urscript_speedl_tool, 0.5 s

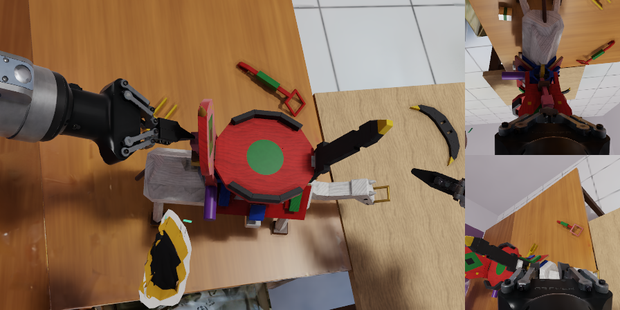R 343 621 218, -63 56 54, 72 69 13, 28. L 33 606 247, 80 59 11, -7 -9 99, 0. Camera 872, 13 93 35, 99 -14 0

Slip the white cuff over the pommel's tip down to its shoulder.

speedl(in_tool([0.000, 0.000, 0.000, 0.00, 0.00, 0.00]), a=5) # right
rq_move(184) # right
speedl(in_tool([0.088, -0.098, 0.014, -0.43, 0.27, -0.37]), a=5) # left
rq_move(156) # left
